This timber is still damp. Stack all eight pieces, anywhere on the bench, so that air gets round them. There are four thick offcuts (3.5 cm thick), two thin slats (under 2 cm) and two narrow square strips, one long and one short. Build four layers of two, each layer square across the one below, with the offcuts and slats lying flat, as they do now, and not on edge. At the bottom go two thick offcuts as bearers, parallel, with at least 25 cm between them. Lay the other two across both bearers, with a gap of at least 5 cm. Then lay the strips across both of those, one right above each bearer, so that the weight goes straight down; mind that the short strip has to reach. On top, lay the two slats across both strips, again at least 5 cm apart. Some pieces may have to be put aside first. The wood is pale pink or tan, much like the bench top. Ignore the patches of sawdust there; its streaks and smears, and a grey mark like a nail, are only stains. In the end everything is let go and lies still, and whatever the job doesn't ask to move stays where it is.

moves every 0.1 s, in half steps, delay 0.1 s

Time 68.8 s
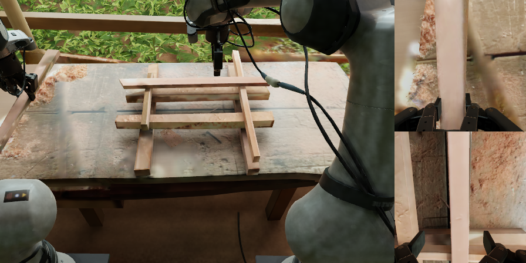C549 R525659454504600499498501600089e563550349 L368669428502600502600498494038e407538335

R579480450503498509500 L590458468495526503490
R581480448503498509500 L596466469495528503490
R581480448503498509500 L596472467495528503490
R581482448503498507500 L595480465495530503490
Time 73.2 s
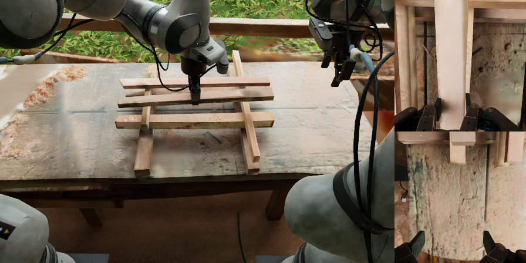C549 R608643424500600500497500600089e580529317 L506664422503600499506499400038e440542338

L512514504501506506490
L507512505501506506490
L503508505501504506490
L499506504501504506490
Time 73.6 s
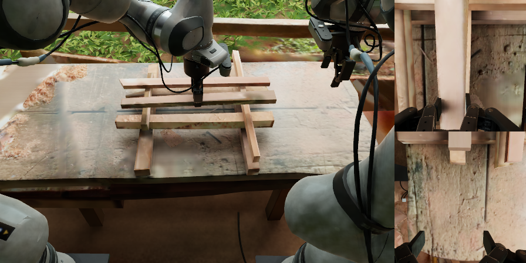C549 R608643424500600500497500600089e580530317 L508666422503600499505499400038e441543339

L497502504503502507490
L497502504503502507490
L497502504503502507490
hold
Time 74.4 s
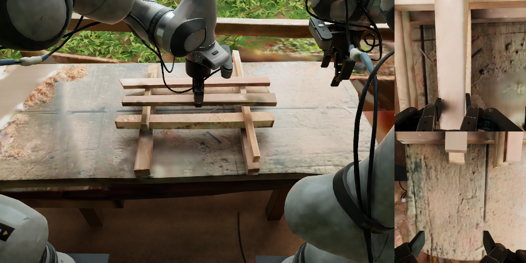C549 R608643425500600500497500600089e580530317 L509666422501600500502500400038e441543339

L496500501
hold
hold
hold
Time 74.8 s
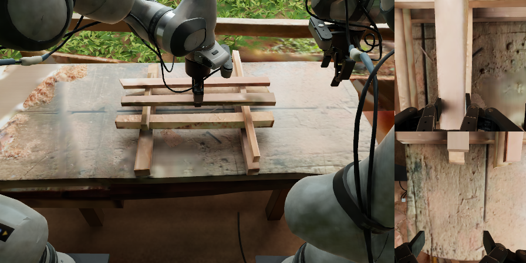C549 R608643425500600500497500600089e580530317 L508666422500600500504500400038e442544340

hold
L500508498
L500518498
L500528500
L500534500
L502534502
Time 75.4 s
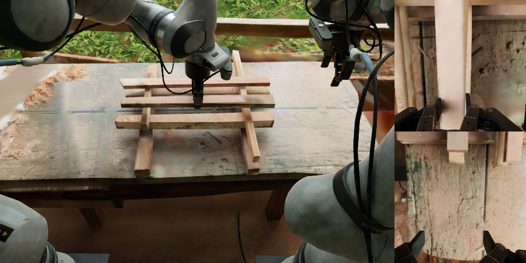C549 R608643425500600500497500600089e580530317 L508668422499600499504499400038e442544340

L505530505
L507522507
L509516508
L509510509
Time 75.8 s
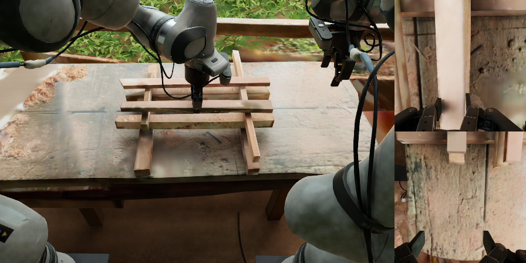C549 R608643425500600500497500600089e580530317 L507672421498600498504498400038e443546342

L509508509
L509506509
L509504509
L509504508505500497535
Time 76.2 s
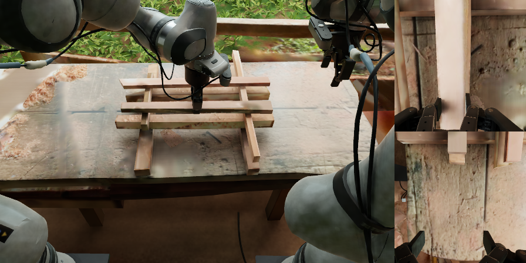C549 R608643425500600500497500600089e580530317 L507673421498600498504498400038e443546342

L509504508505500497535
L505504505503500496535
L502504502500500498527
L498506500500500498518
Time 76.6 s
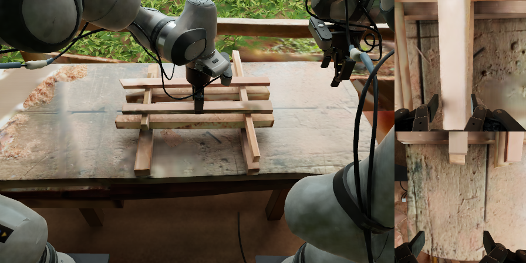C549 R608643424500600500497500600089e580530317 L508673422500600500504500400058e443546342

L498506498500500500509
L497506495
L497504495
L497502495
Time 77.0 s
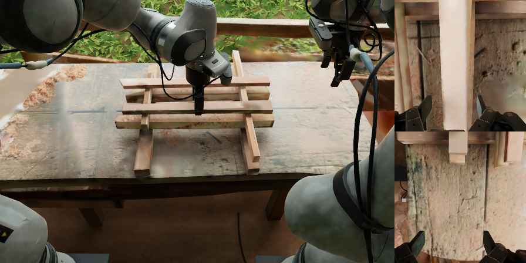C549 R608643424500600500497500600089e580530317 L508673422500600500504500400072e443546342

L498500498
L498500498
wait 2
L498482498
L498464498
L487440494
L476420488
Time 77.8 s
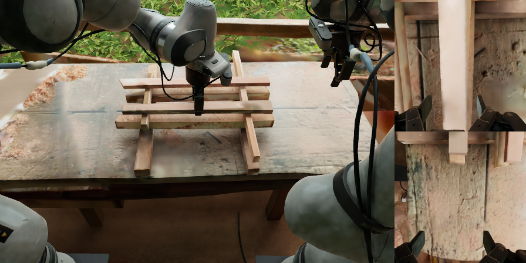C549 R608643424500600500497500600089e580530317 L508673423500600501504501400072e443546342

L459412475
L445412463
L437418453492502499518
L434424447490504498518
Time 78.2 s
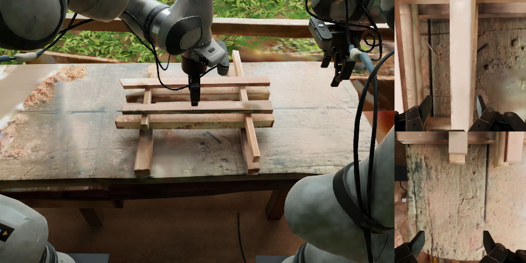C549 R608643425500600500497500600089e580530317 L504663424499600504505504400073e440541336

L432430442490504498516
L433434441492504499506
L433434439492504499500
L433434439492506499500
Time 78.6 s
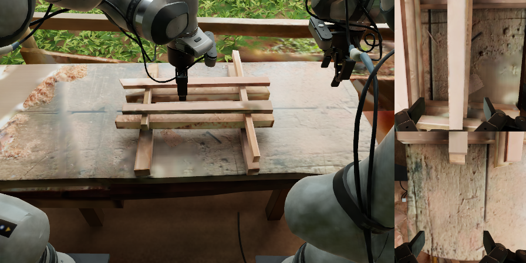C549 R608643424500600500497500600089e580530317 L494653420499600503506503400090e435534327

L435436441492506499500
L438438443492506499500
L457454453492504497500
L476470460494504497500
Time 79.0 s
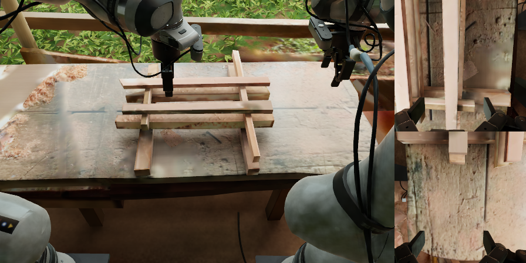C549 R608643424500600500497500600089e580530317 L486646416499600503506503400090e432530319

L489482466492506497500
L499490471492506497500
L500492476492506497500
L501490480492504497500
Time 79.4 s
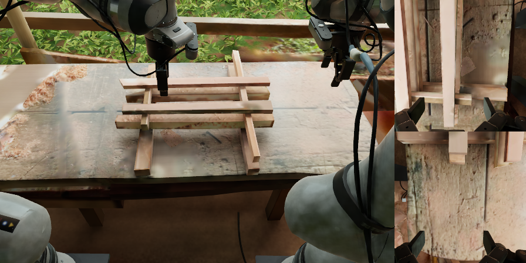C549 R608643424500600500497500600089e580530317 L483644414499600503505503400090e430529316

L501490482494504499500
L500490488
L501494494
hold
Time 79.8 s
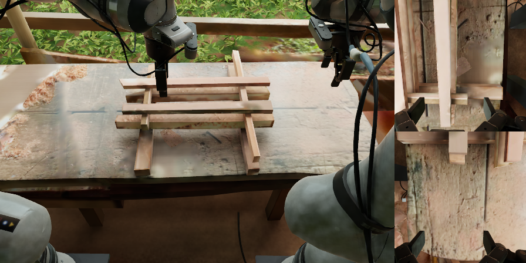C549 R608643424500600500497500600089e580530317 L483643411500600500504500400090e430529315

hold
hold
hold
hold
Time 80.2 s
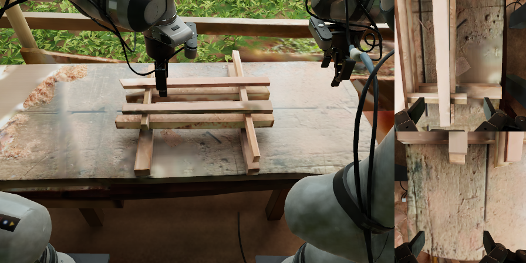C549 R608643424500600500497500600089e580530317 L483643411500600500503500400090e430529314

hold
hold
hold
hold
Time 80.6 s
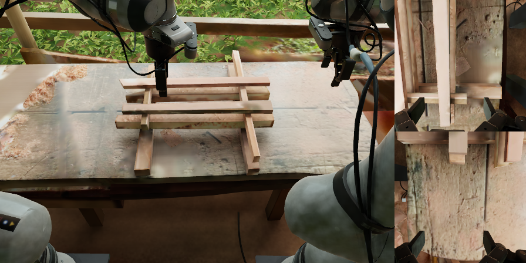C549 R608643424500600500497500600089e580530317 L483643411500600500503500400090e430529314

hold
hold
hold
hold
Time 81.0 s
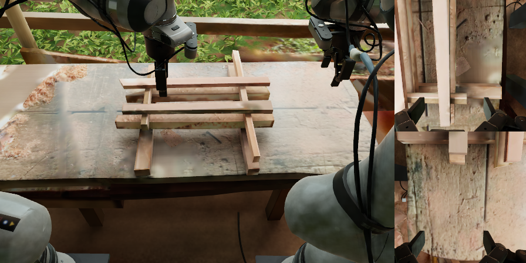C549 R608643424500600500497500600089e580530317 L483643411500600500503500400090e430529314

hold
hold
hold
hold
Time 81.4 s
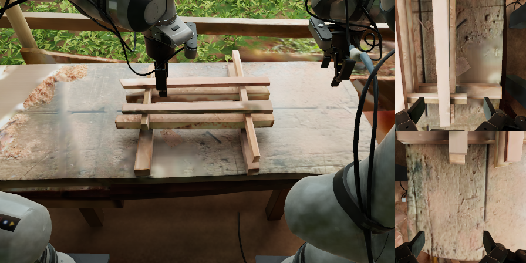C549 R608643424500600500497500600089e580530317 L483643411500600500503500400090e430529314

done
